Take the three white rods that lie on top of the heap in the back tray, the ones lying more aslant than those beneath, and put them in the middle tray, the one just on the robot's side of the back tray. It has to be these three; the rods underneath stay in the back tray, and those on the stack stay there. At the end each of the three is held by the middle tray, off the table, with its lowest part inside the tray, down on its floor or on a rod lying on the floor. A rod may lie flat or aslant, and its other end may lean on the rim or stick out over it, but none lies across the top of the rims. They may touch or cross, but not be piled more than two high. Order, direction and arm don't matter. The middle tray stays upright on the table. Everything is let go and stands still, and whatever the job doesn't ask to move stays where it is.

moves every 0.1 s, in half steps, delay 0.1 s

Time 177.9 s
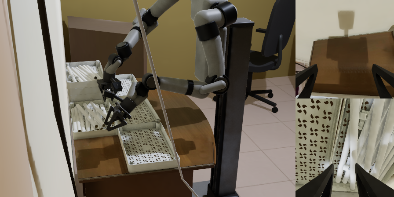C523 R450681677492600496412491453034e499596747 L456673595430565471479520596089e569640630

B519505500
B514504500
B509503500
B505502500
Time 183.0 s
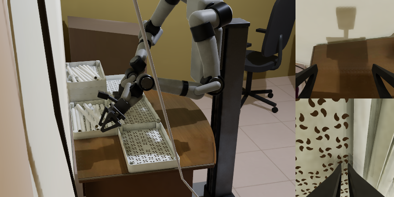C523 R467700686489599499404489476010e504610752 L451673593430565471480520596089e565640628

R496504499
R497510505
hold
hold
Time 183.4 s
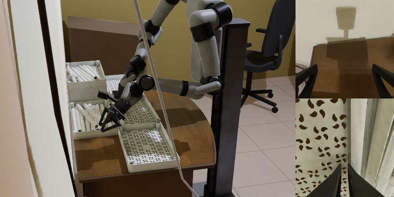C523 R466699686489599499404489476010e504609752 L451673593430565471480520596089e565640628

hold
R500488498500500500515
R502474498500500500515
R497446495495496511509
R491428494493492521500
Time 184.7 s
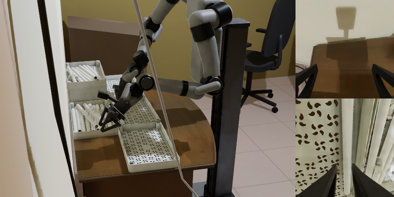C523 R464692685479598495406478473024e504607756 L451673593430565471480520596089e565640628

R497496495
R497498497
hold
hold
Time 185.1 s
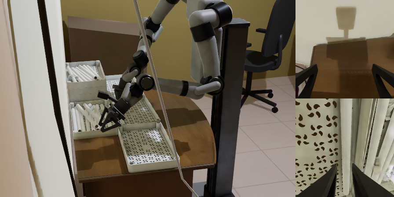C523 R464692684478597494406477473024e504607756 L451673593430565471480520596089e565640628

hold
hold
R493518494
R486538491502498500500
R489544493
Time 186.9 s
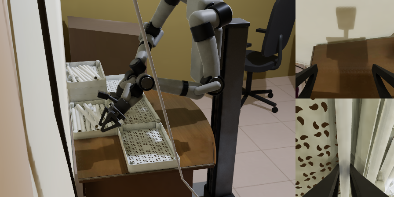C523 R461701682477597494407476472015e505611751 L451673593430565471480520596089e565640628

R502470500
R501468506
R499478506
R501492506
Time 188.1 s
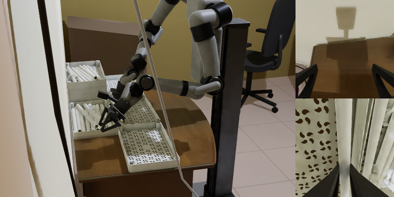C523 R461696682478597493407477472015e504609753 L451673593430565471480520596089e565640628

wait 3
R515510507501504494500
R531520515503508488500
R526526512502506490500
R515528506
R506524501
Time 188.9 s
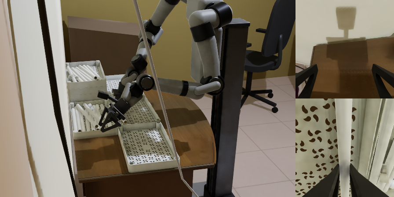C523 R464698684482598496405481475015e504610753 L451673593430565471480520596089e565640628

R503516497
R498506489498498502520
R495502493498500502520
R497502495498500502513
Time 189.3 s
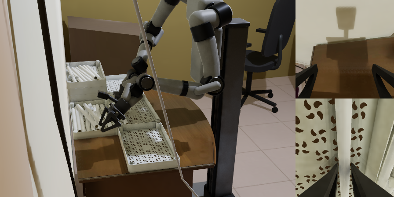C523 R466701685483599497405483475027e505611753 L451673593430565471480520596089e565640628

R497500495
R497502495
hold
hold
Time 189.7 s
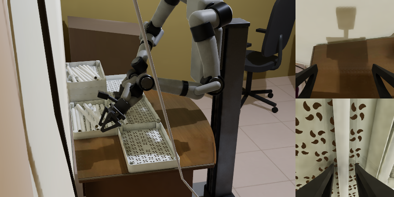C523 R465701685483598496405483475034e505611753 L451673593430565471480520596089e565640628

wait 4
R500482500
R500464500
R487426493500496498500
R470400497505492497500
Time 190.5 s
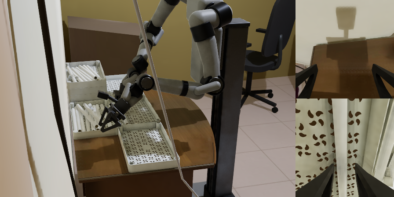C523 R466697683483598494405482475034e504609753 L451673593430565471480520596089e565640628

R418418481505482497500
R382454467505472495500
R371486462506472491500
R384494451504470491500
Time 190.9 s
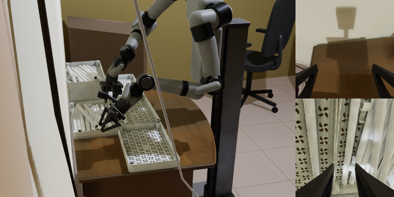C523 R446686679490599496410489459034e496599747 L451673593430565471480520596089e564640628

R421502459501482496500
R456510469
R488512483
R501508494
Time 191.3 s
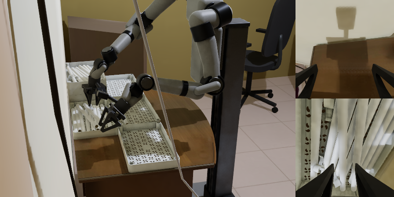C523 R433686673490599496413490452034e493598736 L451673593430565471480520596089e564640628

R504502499
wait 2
R507522497500502498494
R509544496501502496494
R509554496
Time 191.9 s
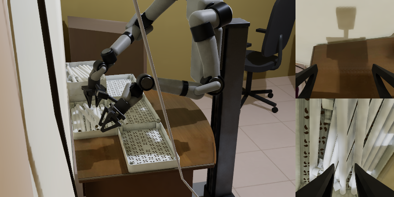C523 R433689673491600496413491452030e493599734 L451673593430565471480520596089e564640628

R506546493
R500526492
R497514493
R497508495
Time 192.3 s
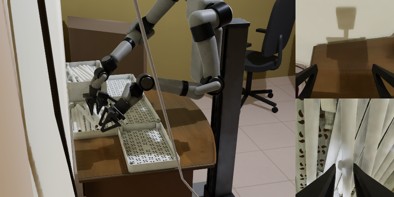C523 R434697672493600497412492452028e494603729 L451673593430565471480520596089e564640628

R496508499
R498504500500502502483
R498502500500502502483
R498500502500502500491
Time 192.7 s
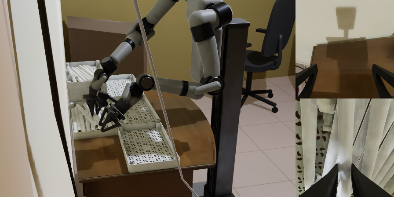C523 R434698672493600496413492452018e495603728 L451673593430565471480520596089e564640628

R500500500500502500495
R500500500500500500495
R498500500500500500495
R494494499500502500505
R491488496
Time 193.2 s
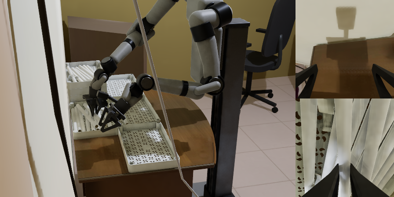C523 R434698672493600496412492452016e494603728 L451673593430565471480520596089e564640628

R491466496
R494448499
R492438500
R490444506
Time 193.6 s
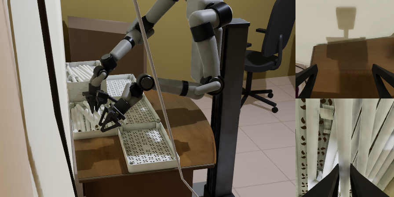C523 R434692670493600495412492453016e494602730 L451673593430565471480520596089e564640628

R497472512
R500492510
R503502507
R503500505
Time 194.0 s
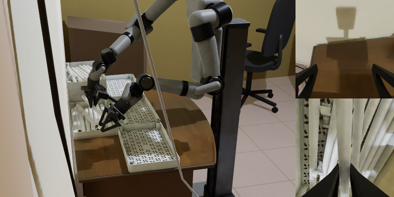C523 R433686670492600495412491453016e493599733 L451673593430565471480520596089e564640628

hold
hold
hold
hold
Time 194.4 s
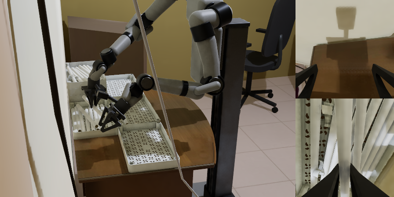C523 R433686671493600496412492453016e493599734 L451673593430565471480520596089e564640628

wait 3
R521500507500504502500
R542500514500508502500
R577504530500514502500
R598504545499522504500
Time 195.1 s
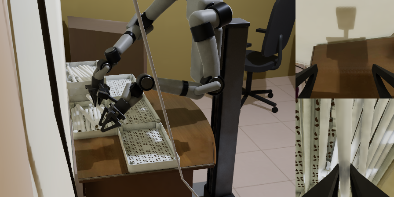C523 R439685672491600496410490457016e494599738 L451673593430565471480520596089e564640628

R621510554499522504500
R626514558500524502500
R615528553500518502500
R608544547500512502500
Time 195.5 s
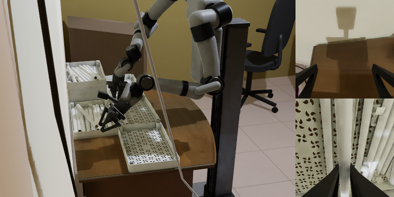C523 R462685681487599497405487471016e499601752 L451673593430565471479520596089e565640628

R569570532500506498500
R532584513
R498558502
R494528488
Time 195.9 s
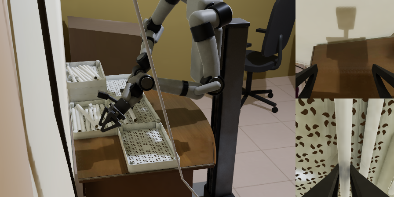C523 R476701689490599500404490475016e505608756 L451673593430565471480520596089e564640628

R493510486
R490506491
R495506495497500503520
R495504493497500503520
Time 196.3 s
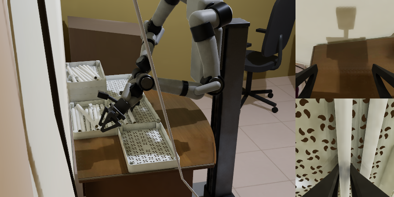C523 R475701688489599498404489475021e506610755 L451673593430565471480520596089e564640628

R495502495498500502513
R493500494
R493500494
R495500495
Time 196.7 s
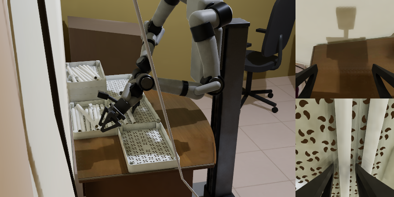C523 R475701687488599498404488475034e506610755 L451673593430565471480520596089e564640628

R497502495
hold
hold
hold
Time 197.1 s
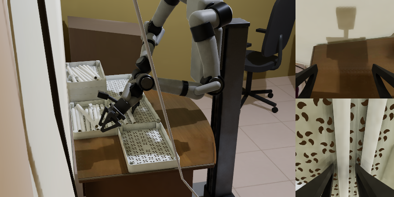C523 R474702687488599498404488475034e506610755 L451673593430565471480520596089e564640628

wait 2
R500486500
R500472500
R498438500
R492412506
R451420491502494502500
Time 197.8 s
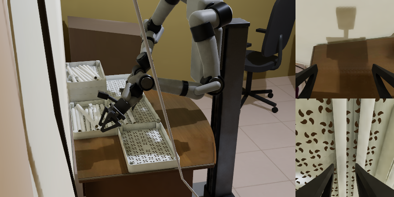C523 R474694685488599496404487475034e505607756 L451673593430565471480520596089e564640628

R415442478501488506500
R394472472501484506500
R386482460498480508500
R387492458498480508500
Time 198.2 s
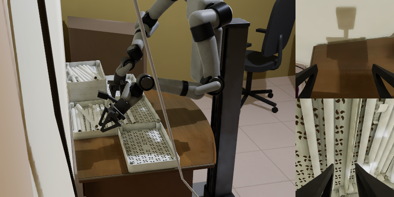C523 R458685681485599495407484467034e499599753 L451673593430565471480520596089e564640628

R390494459498480508500
R397496458497482505500
R405498460497486505500
R437506469500492502500
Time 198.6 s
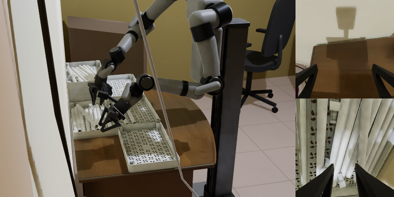C523 R435685674481598491413479455034e495599742 L451673593430565471480520596089e564640628

R468514478
R491510486
R497500493
hold
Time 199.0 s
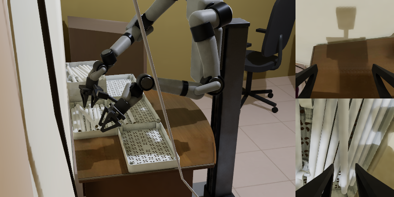C523 R427686670480597490414478453034e493600734 L451673593430565471480520596089e564640628

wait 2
R498522502
R494544499
R495552497
R500544490
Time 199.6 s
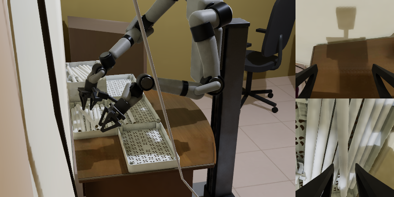C523 R426691671480598491414478453034e494601731 L451673593430565471480520596089e564640628

R499526487
R498514489
R499510494498502500490
R498508498500502500490
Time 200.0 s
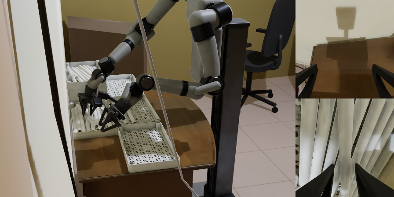C523 R425696670481598491414478453032e494604726 L451673593430565471480520596089e564640628

R501504496500500500481
R501500496498500502487
R499500496498500502493
R500500498500500500495
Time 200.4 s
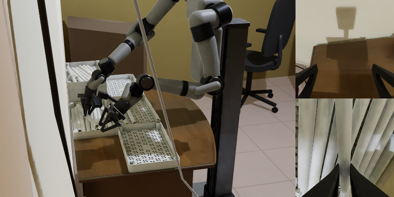C523 R425697669480598490414478453016e495604725 L451673593430565471480520596089e564640628

R500502500500500500495
R500500500500500500495
R500490500500500500505
R500480500
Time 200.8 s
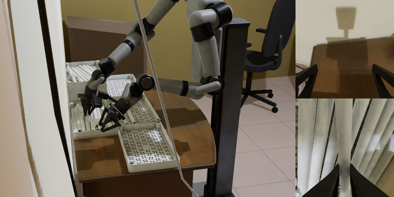C523 R425697669480598490414478453016e495604726 L451673593430565471480520596089e564640628

R500460500
R499444506
R490444506
R490458506
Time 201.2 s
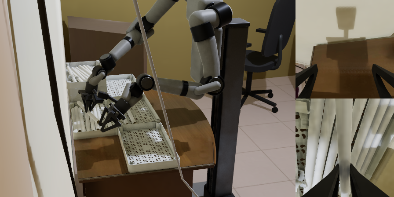C523 R427690668481598489414478453016e494602730 L451673593430565471480520596089e564640628

R498484508
R503496507
R503500505
hold
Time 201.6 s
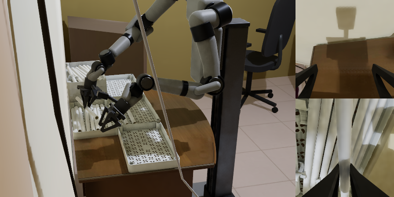C523 R426686669480597489415478453016e493600732 L451673593430565471480520596089e564640628

hold
hold
hold
hold
hold
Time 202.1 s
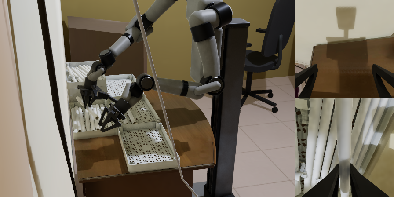C523 R426686669481598490414478453016e493600732 L451673593430565471480520596089e564640628

hold
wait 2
R523500509500504498500
R545500517500508498500
R583504531500512498500
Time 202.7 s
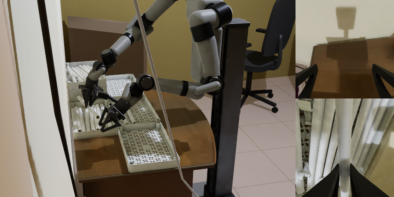C523 R429686669481598490413478455016e494600735 L451673593430565471480520596089e564640628

R607504545500518498500
R624508551501520496500
R627512554503520495500
R626508551503520495500
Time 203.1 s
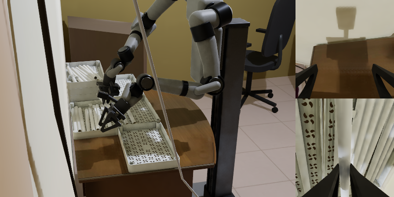C523 R450685677481598493408480465016e497600748 L451673593430565471480520596089e564640628

R627506547501520496500
R625520547500512498500
R625536547
R579564532
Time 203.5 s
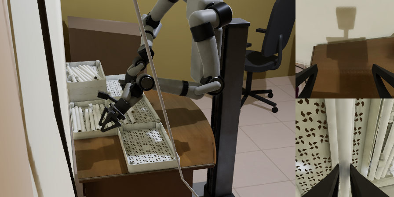C523 R476686685482598496405482475016e504604758 L451673593430565471480520596089e564640628

R531582515
R498562502
R498532489
R497512487
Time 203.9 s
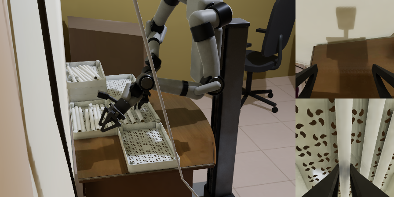C523 R484699691484599499404485475016e509610760 L451673593430565471480520596089e564640628

R492508492
R493506494498500502520
R494504492498500502520
R494500492497500503514
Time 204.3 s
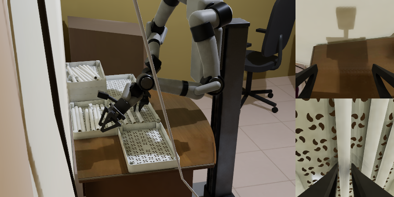C523 R484701690484599498404484475027e510611760 L451673593430565471480520596089e564640628

R495500495
R495502495
R495502495
R497500497
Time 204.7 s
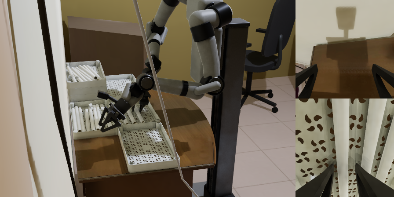C523 R484701690483599497405483475035e510611759 L451673593430565471480520596089e564640628

hold
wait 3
R500482500
R500464500
R500424498
